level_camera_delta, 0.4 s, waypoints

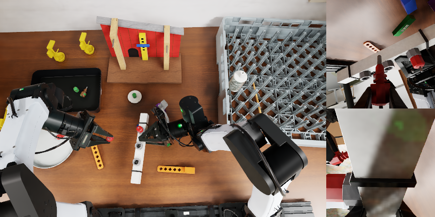R -63 701 166, -95 17 -25, 18 98 0, 24. L -165 639 156, 72 68 -12, 45 -33 83, 17. Camera 792, 0 93 36, 100 0 0

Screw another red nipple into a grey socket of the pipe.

R500500500500500500487 L560472487461466483486
